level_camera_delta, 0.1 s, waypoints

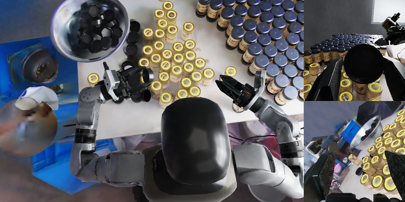R 193 747 291, -79 -3 61, 39 74 55, 60. L -26 734 301, 93 -14 35, 35 -2 -94, 45. Camera 949, -1 96 29, 100 1 0

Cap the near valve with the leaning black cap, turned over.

R485495503495495515501 L532491500506507492487
